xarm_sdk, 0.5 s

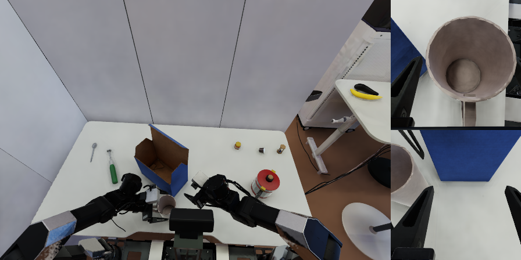R 225 0 146, 47 67 -57, 82 -57 0, 76. L 162 106 97, 12 -81 -58, -99 -15 0, 96. Camera -45 -3 853, 62 1 -78, 5 -100 3
right.set_servo_cartesian([224.6, 0.1, 145.7, -179.9, -55.2, 55.1])
right.set_gripper_position(664)
left.set_servo_cartesian([161.9, 105.9, 96.7, 179.8, -54.9, -81.3])
left.set_gripper_position(841)

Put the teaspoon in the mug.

right.set_servo_cartesian([224.6, 0.2, 145.7, -179.9, -55.1, 55.1])
right.set_gripper_position(662)
left.set_servo_cartesian([163.0, 149.2, 135.4, 179.3, -54.5, -78.0])
left.set_gripper_position(493)
